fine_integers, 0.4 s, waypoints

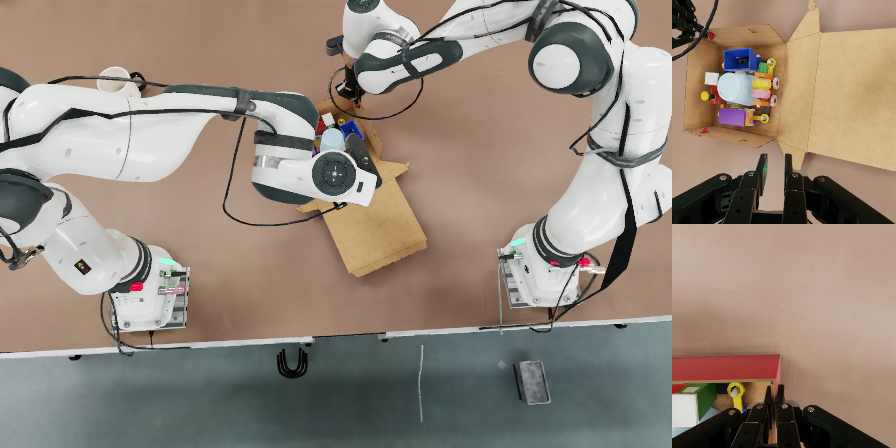R 462 -72 79, 0 0 -100, 34 -94 0, 6. L 150 26 209, 37 4 -93, -85 -40 -35, 20. Camera -255 16 1139, 31 0 -95, -6 -100 -1
46196,-7165,7892,-30892,-5484,51,620,14975,2570,20852,-24073,15698,-4271,2026

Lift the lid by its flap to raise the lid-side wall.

46207,-7141,7898,-30899,-5486,59,8,-71,-4527,15710,-19529,15267,-8748,1957
